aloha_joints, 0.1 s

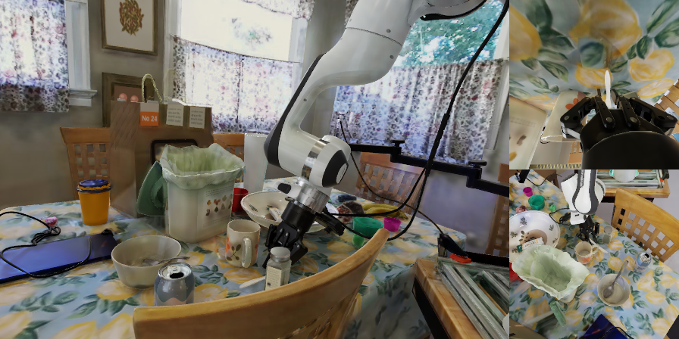R joints -32 33 5 -131 81 158 -143, 457 -197 19, 35 29 -89, -61 80 2, 31. Camera 414 460 408, 15 -96 -22, -98 -18 8
[-0.552, 0.582, 0.079, -2.286, 1.406, 2.753, -2.495, 0.35]

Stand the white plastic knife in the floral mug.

[-0.546, 0.600, 0.088, -2.277, 1.443, 2.787, -2.519, 0.34]
